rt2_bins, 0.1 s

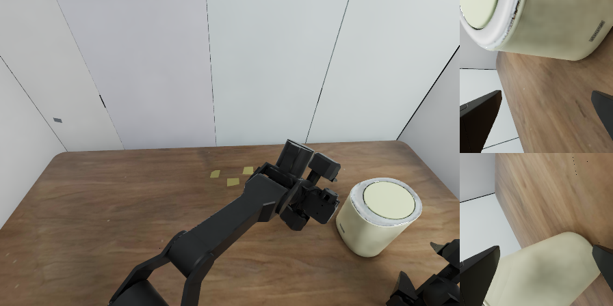R 205 -352 94, 77 -40 -50, -31 45 -84, 84. L 376 -215 104, 25 -80 -54, -37 43 -82, 84. Camera 58 43 574, 72 -5 -69, -7 -100 -1

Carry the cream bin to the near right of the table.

0 127 129 129 128 129 128 0 128 129 130 128 128 128 0
